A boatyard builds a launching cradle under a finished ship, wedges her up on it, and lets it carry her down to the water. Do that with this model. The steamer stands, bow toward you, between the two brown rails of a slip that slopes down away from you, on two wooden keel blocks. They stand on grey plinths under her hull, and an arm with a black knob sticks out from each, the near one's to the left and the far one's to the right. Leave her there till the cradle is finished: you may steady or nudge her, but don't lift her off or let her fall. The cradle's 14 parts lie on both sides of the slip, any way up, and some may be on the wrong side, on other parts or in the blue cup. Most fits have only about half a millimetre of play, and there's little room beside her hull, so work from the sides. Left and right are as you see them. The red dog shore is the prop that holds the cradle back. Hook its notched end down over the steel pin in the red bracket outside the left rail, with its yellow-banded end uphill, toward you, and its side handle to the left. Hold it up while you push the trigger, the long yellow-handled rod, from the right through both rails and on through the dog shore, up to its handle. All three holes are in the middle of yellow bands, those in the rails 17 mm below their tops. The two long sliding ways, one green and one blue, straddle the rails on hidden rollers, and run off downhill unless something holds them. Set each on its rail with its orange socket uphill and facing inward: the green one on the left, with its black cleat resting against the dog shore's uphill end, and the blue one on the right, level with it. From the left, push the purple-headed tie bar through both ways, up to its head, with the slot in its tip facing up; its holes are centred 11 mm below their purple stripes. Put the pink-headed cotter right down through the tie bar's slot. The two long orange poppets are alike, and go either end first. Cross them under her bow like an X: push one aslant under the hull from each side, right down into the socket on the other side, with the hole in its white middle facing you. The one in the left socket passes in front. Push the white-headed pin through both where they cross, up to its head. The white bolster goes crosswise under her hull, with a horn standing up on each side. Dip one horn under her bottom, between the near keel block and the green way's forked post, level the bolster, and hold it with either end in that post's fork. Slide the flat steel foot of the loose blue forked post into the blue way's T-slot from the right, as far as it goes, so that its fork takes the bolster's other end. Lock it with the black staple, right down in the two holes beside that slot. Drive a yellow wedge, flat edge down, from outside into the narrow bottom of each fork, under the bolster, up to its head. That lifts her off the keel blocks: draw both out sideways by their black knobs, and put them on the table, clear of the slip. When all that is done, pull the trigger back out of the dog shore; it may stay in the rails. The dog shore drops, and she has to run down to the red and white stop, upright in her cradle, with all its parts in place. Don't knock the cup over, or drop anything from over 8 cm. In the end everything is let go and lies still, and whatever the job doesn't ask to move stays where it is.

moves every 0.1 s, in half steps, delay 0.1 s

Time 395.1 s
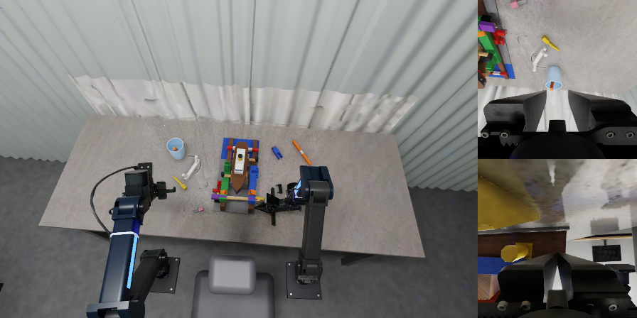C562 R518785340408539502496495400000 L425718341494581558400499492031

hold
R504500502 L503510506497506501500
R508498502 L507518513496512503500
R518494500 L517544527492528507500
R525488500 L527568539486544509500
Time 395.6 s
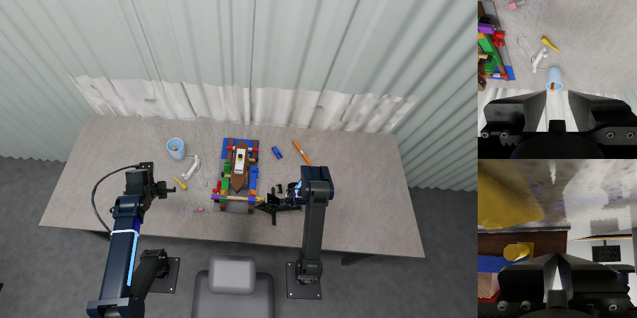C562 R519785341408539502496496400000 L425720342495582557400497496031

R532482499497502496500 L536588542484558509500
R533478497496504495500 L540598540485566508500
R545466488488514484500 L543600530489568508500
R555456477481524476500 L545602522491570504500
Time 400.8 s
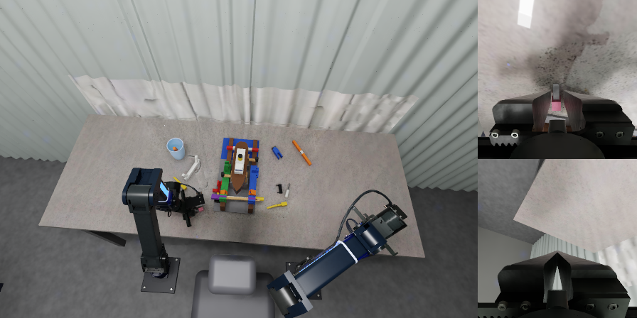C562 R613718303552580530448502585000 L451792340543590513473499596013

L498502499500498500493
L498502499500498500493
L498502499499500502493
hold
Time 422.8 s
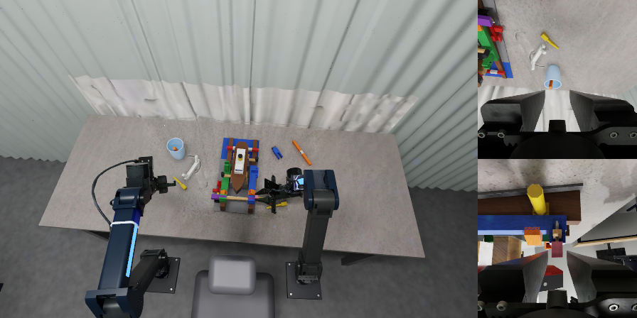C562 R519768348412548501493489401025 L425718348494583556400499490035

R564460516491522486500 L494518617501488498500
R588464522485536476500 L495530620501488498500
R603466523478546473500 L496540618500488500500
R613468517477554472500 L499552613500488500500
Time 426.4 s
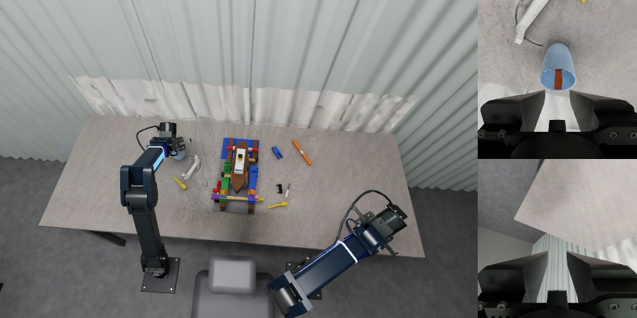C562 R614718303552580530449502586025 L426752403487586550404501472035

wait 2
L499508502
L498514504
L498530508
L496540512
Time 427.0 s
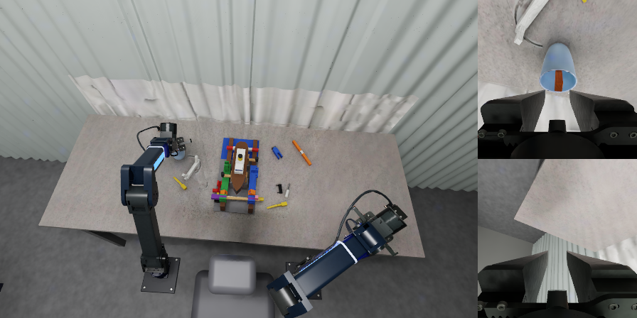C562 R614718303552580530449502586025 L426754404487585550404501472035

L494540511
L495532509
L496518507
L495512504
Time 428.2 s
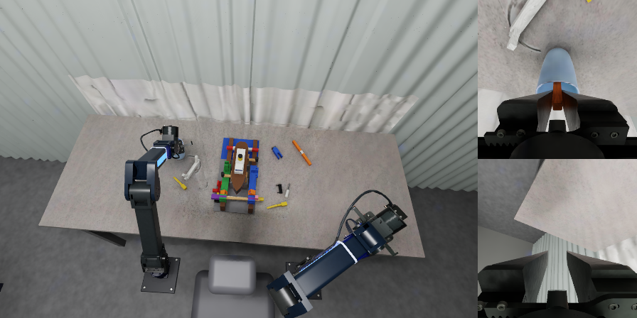C562 R614718303552580530449502586025 L425761406486585550404501472012

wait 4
L501492498
L500482496
L501460489
L504438488
L504426488
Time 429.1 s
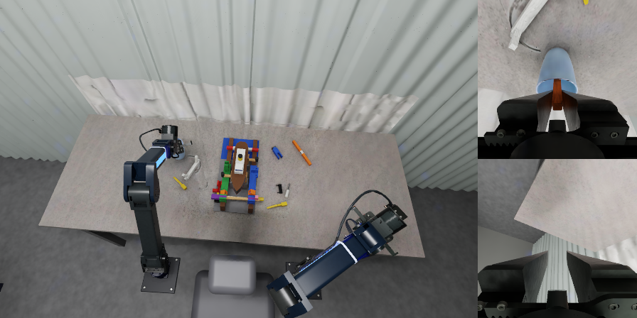C562 R614718303552580530449502586025 L425758405486586549404501472012

L507426488
L507428483
L507428483
L507426483
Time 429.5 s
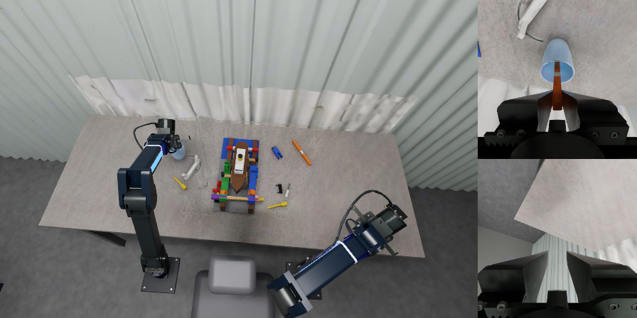C562 R614718303552580530449502586025 L426744403486585550404501472011

L507426483
L510432478492498494490
L511438474487496486490
L521458461477490472490
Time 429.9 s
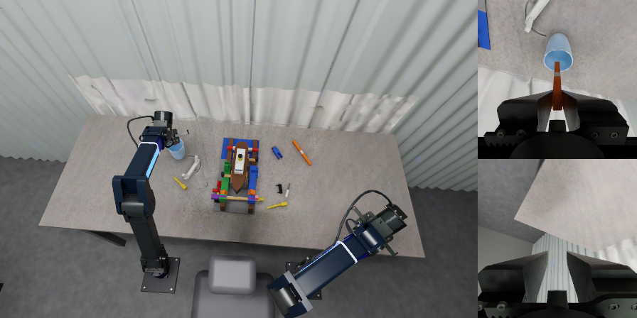C562 R614718303552580530449502586025 L427731400488587548404502472011

L526472451469486461490
L534518441458480451490
L537560434451476447490
L544586430446470444490
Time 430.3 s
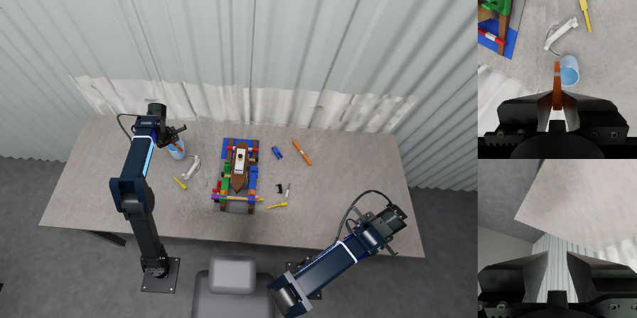C562 R614718303552580530449502586025 L432728392506595531410519461011

L548584431447466442490
L547572432446460444490
L547560437445458446490
L544544442444458448490
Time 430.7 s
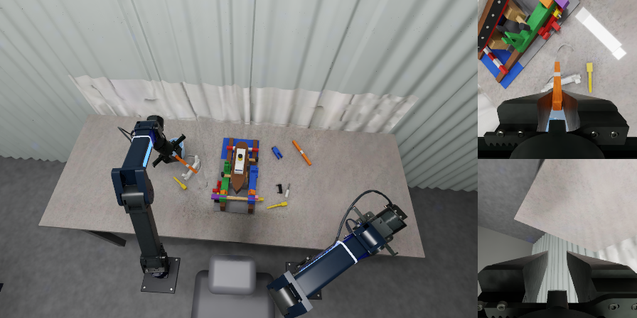C562 R614718303552580530449502586025 L438744380535594504430529434011

L543534444441456448490
L543522448440454450490
L539516453441454453490
L534506462442456456490
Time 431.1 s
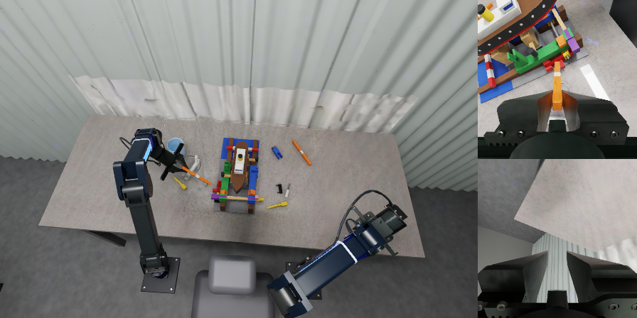C562 R614718303552580530449502586025 L446751371563577488459519411011

L532500470443456458490
L532500478453464466490
L532504483463472471490
L539512487476484481490
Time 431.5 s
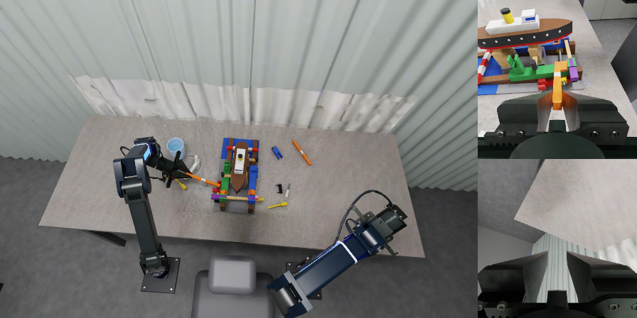C562 R614718303552580530449502586025 L450754366582556486485497401011

L546518490485490485490
L540516492494496490490
L528510494495496493490
L514502496496498495490
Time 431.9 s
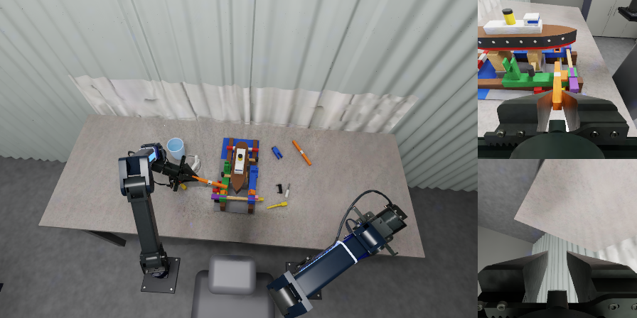C562 R614718303552580530449502586025 L456757364586549486489492401011

L508498498495498497490
L506496497495498497490
L506496497495498497490
L505494496496498495490
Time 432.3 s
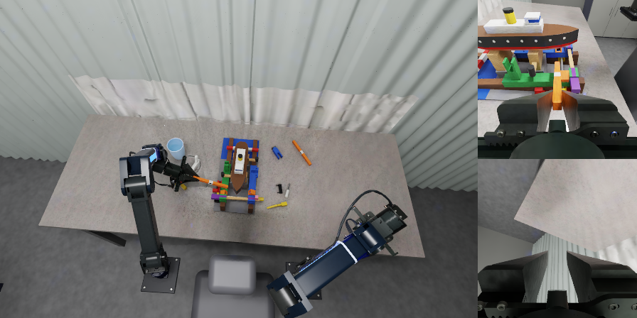C562 R614718303552580530449502586025 L457758365586549487490492401012

L506494494496500495490
L505496496
L502498496
hold
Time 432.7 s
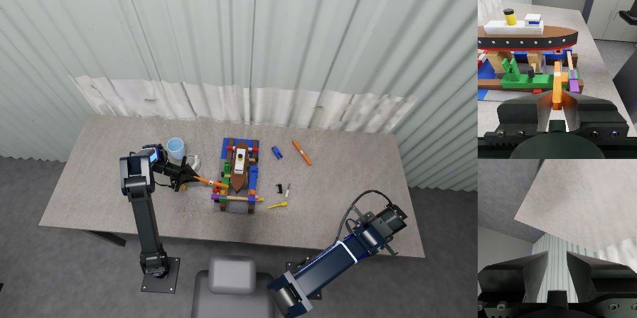C562 R614718303552580530449502586025 L458757364587548487491490401012

hold
hold
hold
L514502499
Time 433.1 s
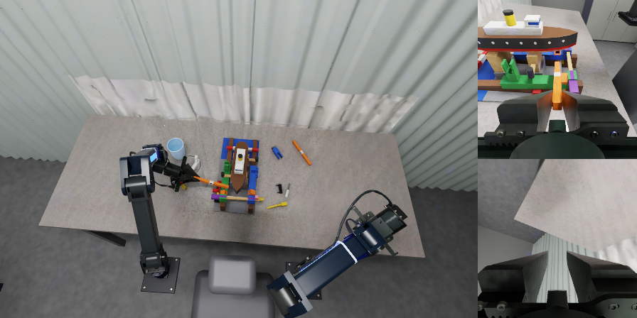C562 R614718303552580530449502586025 L458757364587547487490490401012

L528506494499500497490
L539508496
L538504500502498496490
L538504502
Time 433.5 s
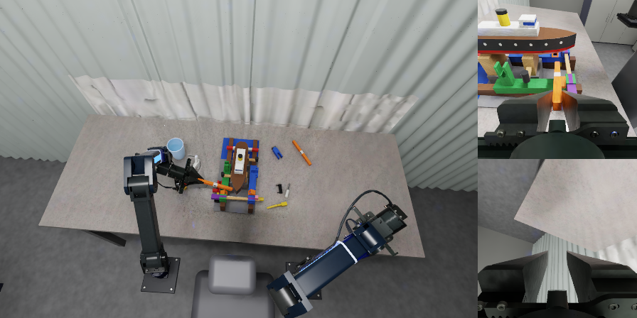C562 R614718303552580530449502586025 L463759362588546485489489401012

L538504502502498501490
L539506503
L539504503503498504490
L536498501502498508490
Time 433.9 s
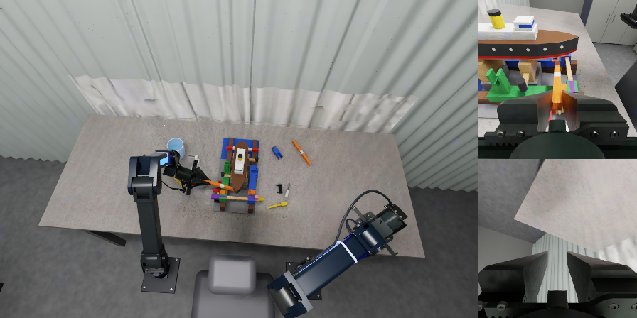C562 R614718303552580530449502586025 L470761361588546485489489401012

L532490504504498514490
L529488504505500516490
L525490504503500515490
L517494502502500513490
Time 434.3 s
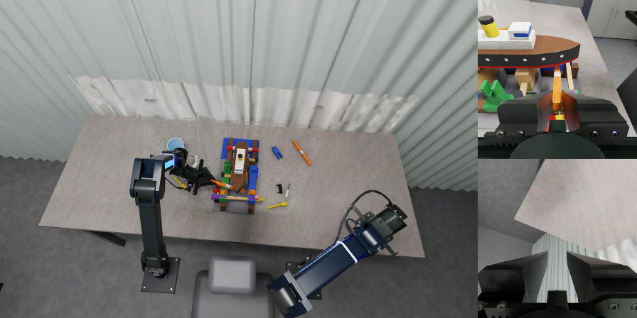C562 R614718303552580530449502586025 L477759361585551486490489401012

L512502502502498510490
L512506504502498505490
L511508506
L512506507
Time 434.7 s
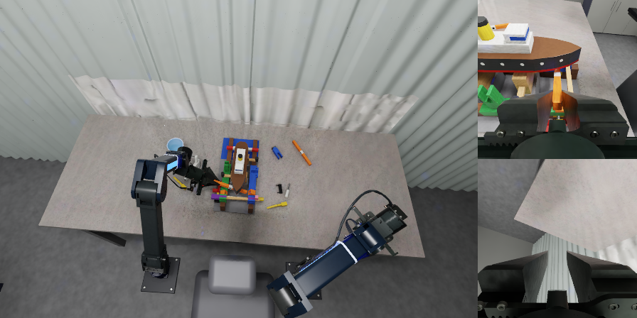C562 R614718303552580530449502586025 L479759360583554485490488401011

L512508504
L512508502
L507506504
L502504505
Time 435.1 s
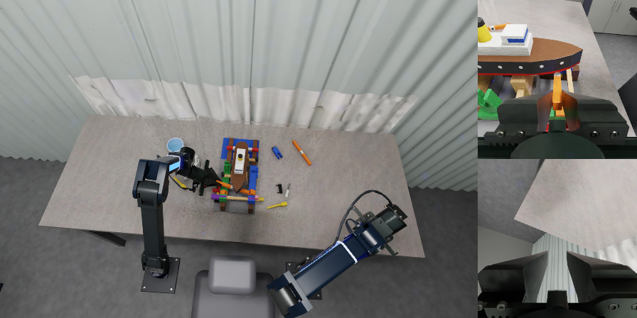C562 R614718303552580530449502586025 L482760360583554485490489401011

L499504506
L499504506
L499504506
L499502506
L498502504
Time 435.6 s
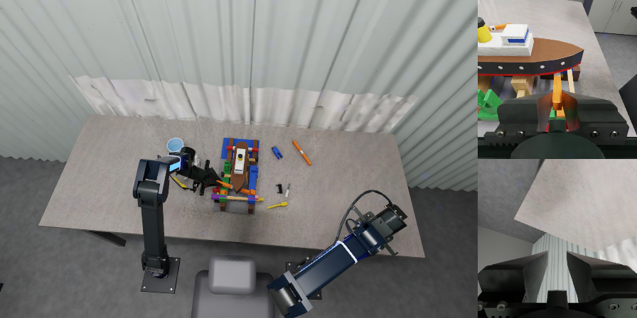C562 R614718303552580530449502586025 L482760360583555486490489401011

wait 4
L500502500
L501502503
hold
hold
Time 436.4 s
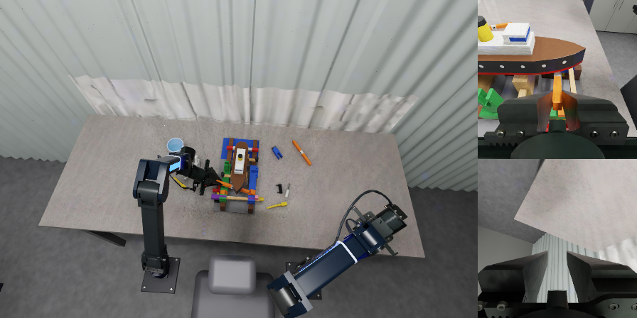C562 R614718303552580530449502586025 L482760361582555487491490401011

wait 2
L505504498
L511506497
L511506497
L512506499
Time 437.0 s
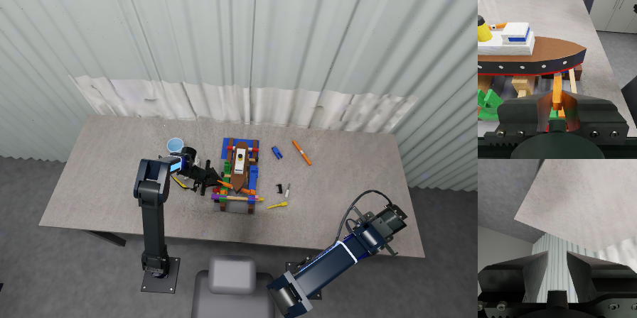C562 R614718303552580530449502586025 L483761361582555487491490401011

L512508499
L511506497
L506504497
hold
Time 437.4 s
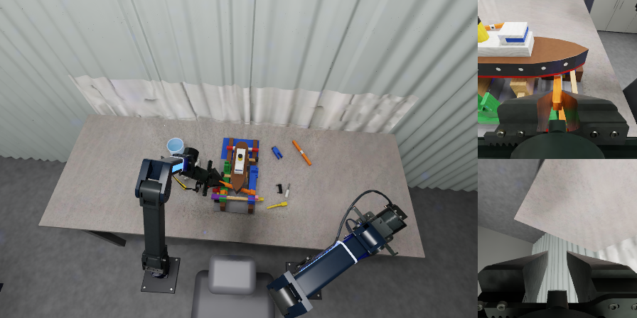C562 R614718303552580530449502586025 L485762361582555487491490401011

hold
hold
hold
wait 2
L506500501501500503490
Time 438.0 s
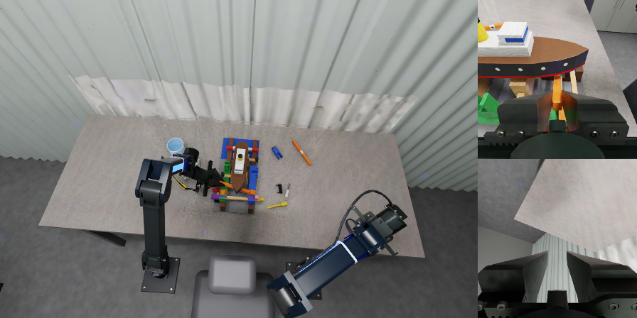C562 R614718303552580530449502586025 L485762360582555487491490401011

L512502502502500505490
L511502501502500505490
L510500503502500505490
L510500503502500508490
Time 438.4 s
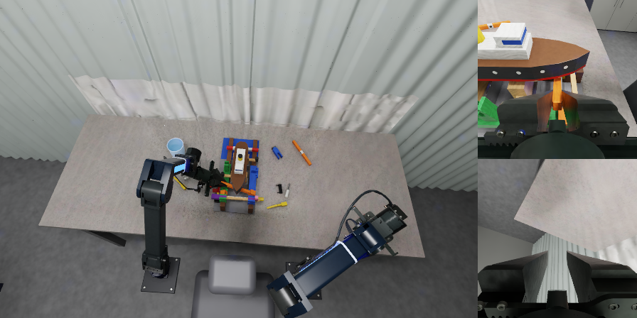C562 R614718303552580530449502586025 L487763360581557486491489401012

L509500505503500506490
L508502502
L507504504
L506504501
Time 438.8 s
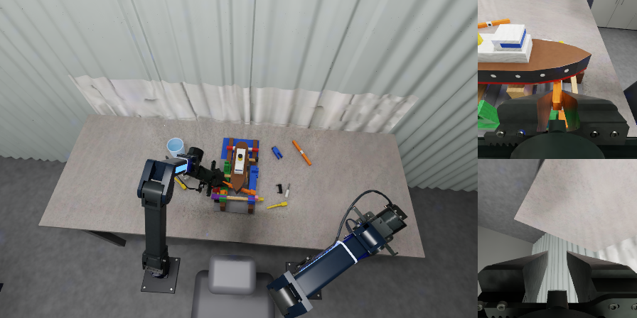C562 R614718303552580530449502586025 L488763360580558486491489401012

L506504501
L505502503
L505502503
L506504501
L506502501
L505502503
L505504503
L506504501
L506502501
L506504501
L506502501
L506502501
L505504503
L505504503
L502502501502500501514
L500500500500500500513
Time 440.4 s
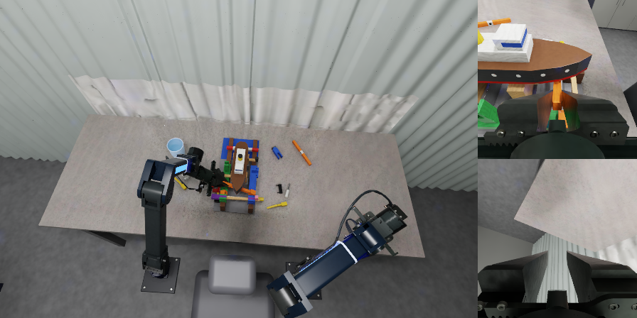C562 R614718303552580530449502586025 L488763360580558487492488401012

L500498500500500500511
L496498503
L495498504
L495498504
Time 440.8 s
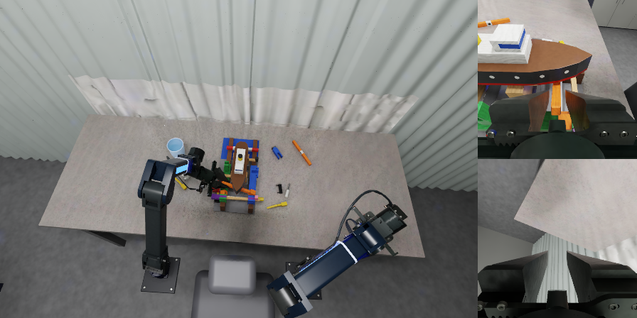C562 R614718303552580530449502586025 L489763360580559487491489401023

L496498503
hold
hold
hold
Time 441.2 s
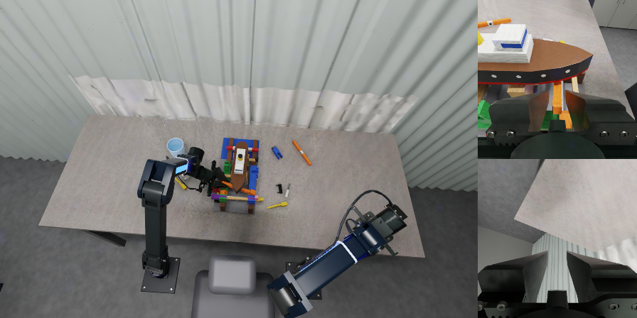C562 R614718303552580530449502586025 L489763360580559487492489401023

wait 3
R506500510502496501511 L497490501
R511500522502492501511 L492482502
R523502555502480501506 L481466506503500499500
R531504582504468500500 L476450507506502501500
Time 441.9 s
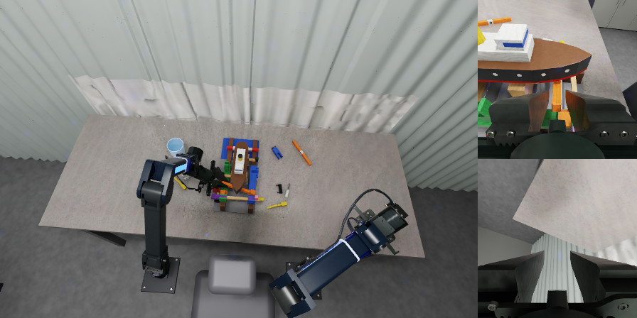C562 R615718305551580530447502585035 L487762361580559487492488401023

R534510606506458501500 L469446506520508506500
R534514615507454499500 L464452504533512511500
R529520620508454498500 L452456501550520517500
R522526620508454498500 L441454500562524524500
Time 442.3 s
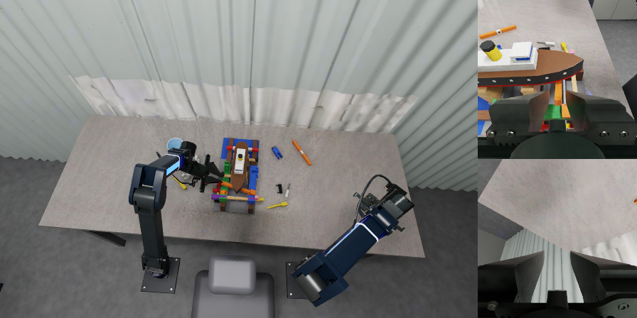C562 R621722324540581543428499569035 L481752362577563492488501401023

R516530619508454498500 L431452497569530532500
R511534619508456498500 L427452497572532536500
R501542616510456498500 L422452493570536539500
R496546614511456497500 L420454489568536543500
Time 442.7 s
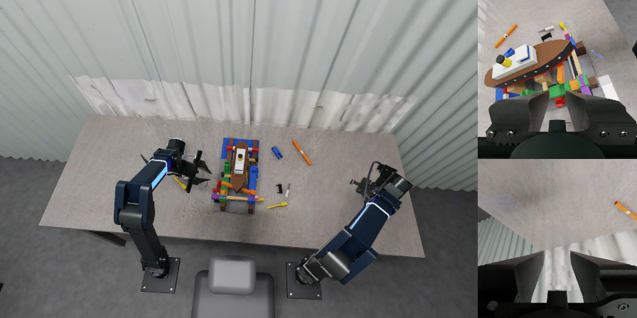C562 R624730345526579555412496547035 L469742361565576507469535412023

R486552611511456497500 L417454485565538548500
R481556608511456497500 L415454482563538552500
R472562603510458498500 L413454476559540559500
R468566598512458499500 L412456474556540561500
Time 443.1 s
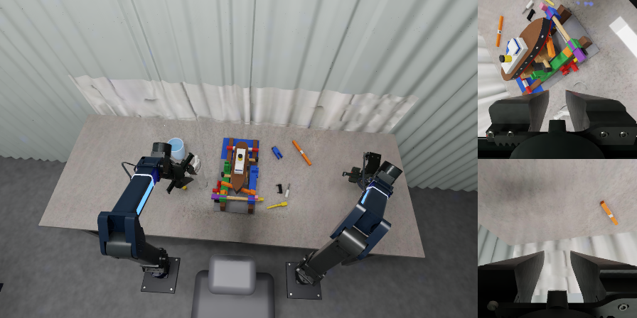C562 R622741365511576564403495522035 L454732357546585527439552439023

R460570592512458499500 L410458468549538565500
R456574587513458498500 L410458465546538567500
R448578581513460498500 L412458462540536569500
R443580574513460500500 L415460459534534568500
